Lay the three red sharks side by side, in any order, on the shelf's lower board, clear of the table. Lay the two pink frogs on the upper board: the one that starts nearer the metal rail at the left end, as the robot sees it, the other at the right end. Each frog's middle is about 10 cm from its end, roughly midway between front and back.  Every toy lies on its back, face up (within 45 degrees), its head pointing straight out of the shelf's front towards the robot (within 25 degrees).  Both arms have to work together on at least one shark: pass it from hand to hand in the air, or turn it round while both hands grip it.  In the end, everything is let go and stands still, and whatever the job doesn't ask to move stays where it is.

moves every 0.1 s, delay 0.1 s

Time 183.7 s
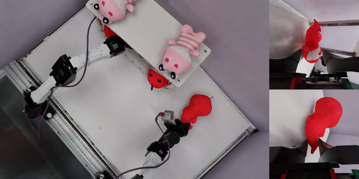C586 R571787230560550562562421504038 L533764311593532480528407477083

L497483501
L497483501
L497483501
L497483501
L497483501
L497483501
L497485501
L498490501
hold
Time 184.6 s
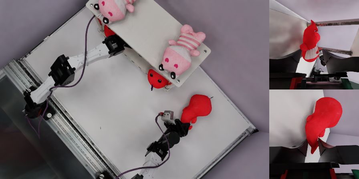C586 R571787230560551562562422504038 L533758311594530481525406475083

L499507500
L499509500
L499509500
L499509500
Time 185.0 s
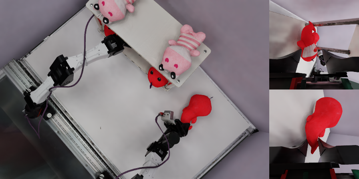C586 R571787230560551562562422504038 L533758311594530481525406475083

L499509500
R501491500 L492510497
R500482500 L484510495
R501470500 L475509488502502499500
R501459500 L473499484507504494500
R496449500501499502490 L472491478515507488500
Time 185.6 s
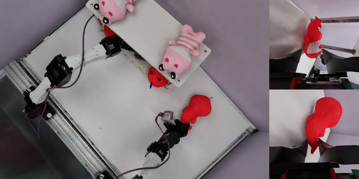C586 R570785229559552561563422505038 L525765308591535480531407478083

R491445501502498505490 L473487474521510483500
R492456502502498505490 L483487481518508485500
R482466501501497510490 L484489482520510484500
R472476499500496515490 L482491481522510484500
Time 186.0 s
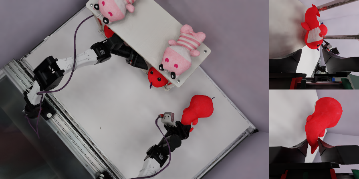C586 R568772229558552563564424504038 L517762302593529478519409462083

R462482496499495519490 L472496477524512485500
R458478496501495521490 L468494477526513485500
R456476499502494521490 L469488480528513484500
R454479501502494522490 L468488483528513483500
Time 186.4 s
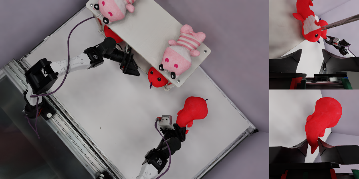C586 R559769226546561564577436506037 L506761295593524473505418444083

R451483501501493523490 L466491484528513484500
R449487500501493523490 L466495485528513485500
R448487500501492523490 L466497484528512486500
R448486500501492523490 L465498484528512486500
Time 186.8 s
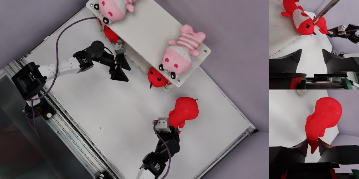C586 R548767225531568566587452508037 L495758290593519468488434425083

R448484501501492523490 L465499483527512486500
R447483502501492523490 L465499484527513486500
R446484502501492523490 L465501484526513486500
R446485502501492524490 L465502483526512486500
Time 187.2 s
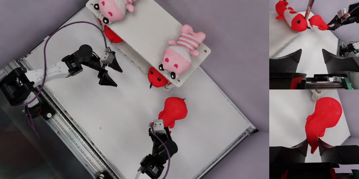C586 R536766224514572568595470513037 L483755285591516462472458414083

R447485503501492524490 L464503482525512486500
R447485503501492524490 L464504481525512487500
R447485504501492524490 L465504482525512486500
R446484504501491524490 L465505482524512487500
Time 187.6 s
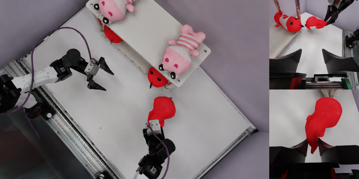C586 R524765225496573568598490517037 L471753280589513457459486410083

R446483504501491524490 L464509480523512488500
R447483504501491524490 L463511479522511489500
R447484504500491524490 L463513478521511489500
R447484503500491524490 L464514477520511490500
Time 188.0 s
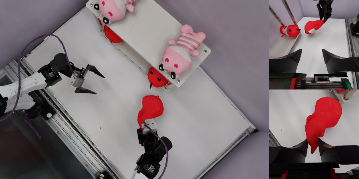C586 R513764226479571567597508522037 L460751274587511453451517414083

R447484503499491525490 L466515477519511489500
R447486503499491525490 L466516476518511490500
R448486502499491526490 L468518474516511489500
R449487502498491526490 L469517474515511489500
